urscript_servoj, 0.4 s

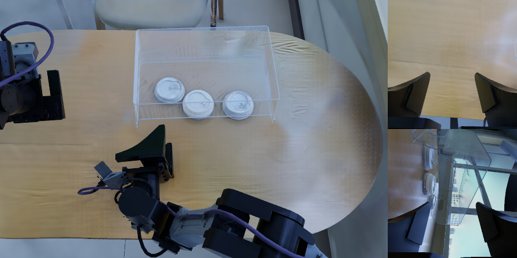R joints 68 139 74 59 66 -90, 339 80 95, 100 4 -4, 4 10 99, 87. L joints 6 94 71 -33 1 2, 391 350 134, 56 4 -83, 8 -100 0, 87. Camera 0 10 848, 44 0 -90, 0 -100 0
servoj([1.1899, 2.4258, 1.2911, 1.0221, 1.1456, -1.5687]) # right
rq_move(0) # right
servoj([0.1071, 1.6360, 1.2418, -0.5833, 0.0176, 0.0274]) # left
rq_move(1) # left

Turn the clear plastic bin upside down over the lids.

servoj([1.1926, 2.3757, 1.2858, 1.0585, 1.1816, -1.5747]) # right
rq_move(0) # left
